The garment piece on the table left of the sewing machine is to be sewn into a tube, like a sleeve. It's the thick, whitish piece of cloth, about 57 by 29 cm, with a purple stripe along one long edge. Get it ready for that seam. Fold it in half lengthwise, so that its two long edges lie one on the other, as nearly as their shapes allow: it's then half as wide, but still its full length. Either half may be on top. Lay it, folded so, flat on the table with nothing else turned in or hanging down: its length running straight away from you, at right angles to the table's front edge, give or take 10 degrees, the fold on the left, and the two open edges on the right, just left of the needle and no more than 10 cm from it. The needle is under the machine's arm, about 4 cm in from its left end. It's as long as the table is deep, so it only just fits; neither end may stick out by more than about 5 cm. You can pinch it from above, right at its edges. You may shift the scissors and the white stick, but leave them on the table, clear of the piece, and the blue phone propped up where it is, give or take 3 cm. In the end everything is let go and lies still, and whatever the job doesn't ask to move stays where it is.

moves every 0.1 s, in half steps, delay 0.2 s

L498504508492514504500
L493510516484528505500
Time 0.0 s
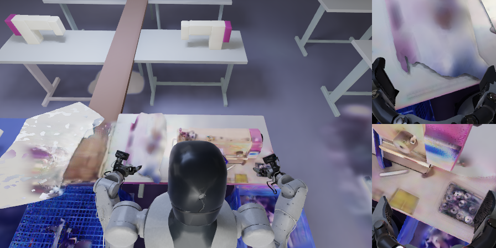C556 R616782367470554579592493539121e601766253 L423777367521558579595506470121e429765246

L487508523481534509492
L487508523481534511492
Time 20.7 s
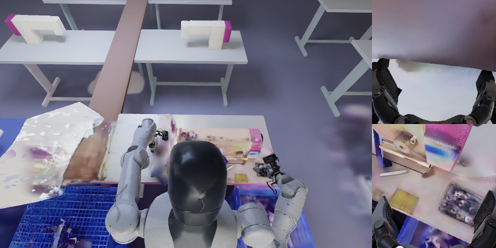C556 R616782367470554579592493539121e601766253 L446820417500600508505508400113e443721344

L512500501
L512502503
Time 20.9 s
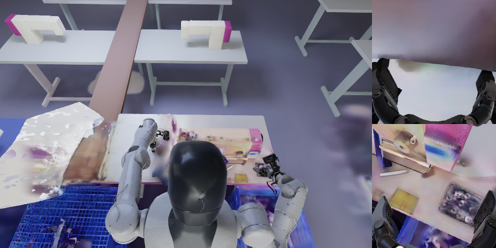C556 R616782367470554579592493539121e601766253 L447820417500600508505508400113e443721344

L512502503
L508500500
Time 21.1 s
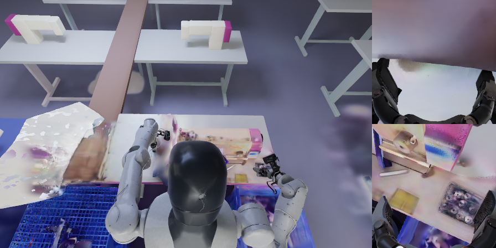C556 R616782367470554579592493539121e601766253 L448820417500600508505508400113e444722344

hold
hold
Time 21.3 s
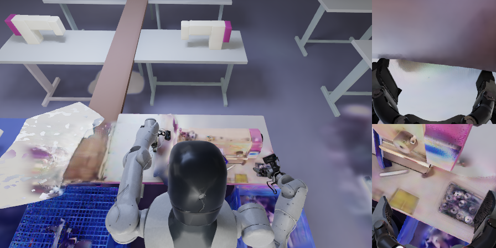C556 R616782367470554579592493539121e601766253 L449820417500600508505508400113e445722344

hold
hold
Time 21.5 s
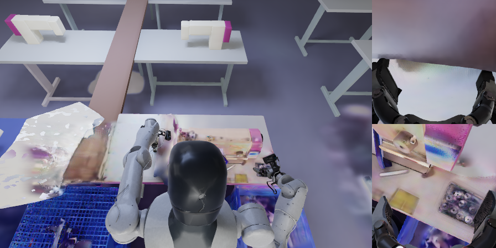C556 R616782367470554579592493539121e601766253 L450820417500600508505508400113e445721344

L474484497500502498500
L446466491
L423440486
L425428482
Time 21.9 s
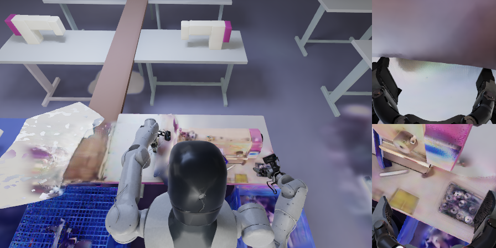C556 R616782367470554579592493539121e601766253 L448819416501600507504507400113e442717344

L433422480
L435420480
